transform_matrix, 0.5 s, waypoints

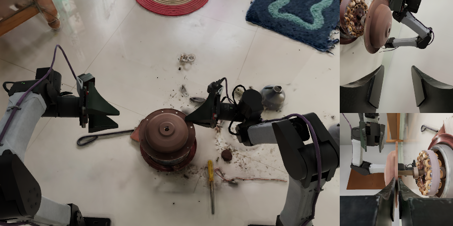R 328 -24 141, 9 100 0, -2 0 -100, 4. L 272 187 238, 16 -95 -28, 22 -24 94, 52. Camera -30 12 850, 46 3 -88, 4 -100 -1
right matrix: 0.996 -0.021 0.086 0.328 -0.086 -0.001 0.996 -0.024 -0.021 -1.000 -0.003 0.141; gripper: 0.004
left matrix: 0.961 0.224 0.162 0.272 0.215 -0.239 -0.947 0.187 -0.174 0.945 -0.278 0.238; gripper: 0.052

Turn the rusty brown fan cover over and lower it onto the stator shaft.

right matrix: 0.996 -0.016 0.093 0.332 -0.093 0.003 0.996 -0.024 -0.016 -1.000 0.002 0.134; gripper: 0.000
